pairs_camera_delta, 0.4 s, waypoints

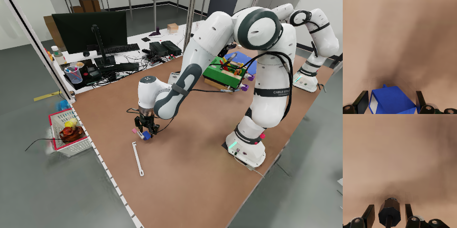R 514 -585 1543, -7 67 74, -83 37 -41, 46. L -142 115 852, -12 75 66, 91 34 -22, 68. Camera 752, 7 -67 -74

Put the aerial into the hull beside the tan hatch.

R: position x=+0 y=+0 z=+0 rotation rx=-0.1 ry=+0.0 rz=+0.0 grip=-46 | L: position x=-1 y=+11 z=+2 rotation rx=-0.7 ry=+4.0 rz=+4.3 grip=+13
